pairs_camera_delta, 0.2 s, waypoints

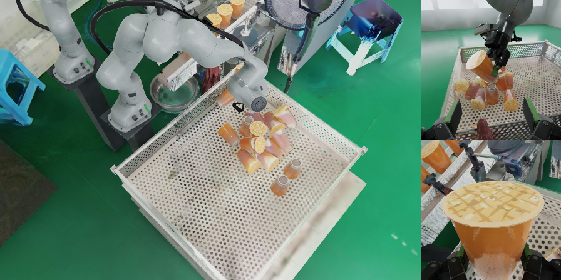R 140 -283 1622, -16 -42 89, 94 21 26, 68. L -20 -495 1605, 59 78 -20, -79 53 -30, 88. Camera 1399, 0 -47 -88

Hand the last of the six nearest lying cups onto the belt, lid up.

R: position x=-22 y=-26 z=-12 rotation rx=+4.2 ry=-1.9 rz=-14.2 grip=-41 | L: position x=+19 y=+13 z=-4 rotation rx=-0.2 ry=+1.9 rz=+1.2
